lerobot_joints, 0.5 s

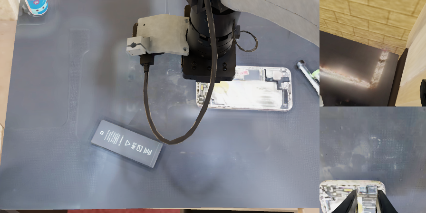R joints 12 104 66 -53 -1 -58, 303 -166 26, -2 1 -100, 93 -36 -2, 20. L joints 18 52 64 -49 14 9, 273 279 292, 81 1 -59, 3 -100 2, 98. Camera 32 -5 700, 33 -12 -94, -32 -95 1
{"right_j1.pos": 11.6, "right_j2.pos": 103.9, "right_j3.pos": 66.0, "right_j4.pos": -53.0, "right_j5.pos": -1.2, "right_j6.pos": -57.5, "right_grip.pos": 20, "left_j1.pos": 18.4, "left_j2.pos": 52.1, "left_j3.pos": 64.0, "left_j4.pos": -49.0, "left_j5.pos": 14.4, "left_j6.pos": 9.2, "left_grip.pos": 100}

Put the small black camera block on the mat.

{"right_j1.pos": 11.0, "right_j2.pos": 104.1, "right_j3.pos": 64.3, "right_j4.pos": -51.0, "right_j5.pos": -1.1, "right_j6.pos": -58.0, "right_grip.pos": 19, "left_j1.pos": 18.4, "left_j2.pos": 52.1, "left_j3.pos": 64.0, "left_j4.pos": -49.0, "left_j5.pos": 14.4, "left_j6.pos": 9.2, "left_grip.pos": 100}
